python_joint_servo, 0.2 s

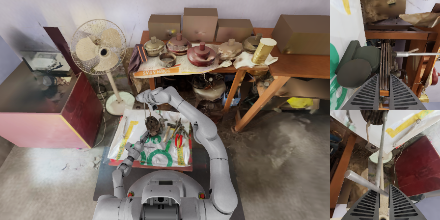R joints 45 -5 -77 -56 -81 51 17, 737 198 409, 59 51 -63, -64 77 3, 22. L joints 59 -3 -20 -88 -78 46 -17, 606 150 126, 89 -45 0, 0 0 100, 23. Camera -93 -32 1290, 63 3 -78, 1 -100 -3
right.servo_j([0.778, -0.091, -1.351, -0.969, -1.414, 0.888, 0.303])
right.gripper.move(0.022)
left.servo_j([1.022, -0.047, -0.351, -1.532, -1.366, 0.805, -0.289])
left.gripper.move(0.023)

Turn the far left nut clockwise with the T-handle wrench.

right.servo_j([0.694, -0.070, -1.231, -0.946, -1.200, 0.835, 0.586])
right.gripper.move(0.000)
left.gripper.move(0.000)
